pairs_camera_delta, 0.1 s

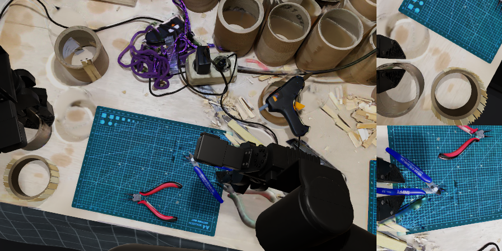R 77 84 830, -30 12 95, 26 -94 20, 21. L -301 -10 820, 5 37 93, -95 30 -6, 18. Camera 851, 0 -21 -98

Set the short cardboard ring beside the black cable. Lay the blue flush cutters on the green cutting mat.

R: position x=+0 y=+1 z=+1 rotation rx=+0.0 ry=+0.1 rz=+0.0 grip=-21 | L: position x=+0 y=+0 z=+0 rotation rx=+0.1 ry=+0.0 rz=+0.0 grip=-18
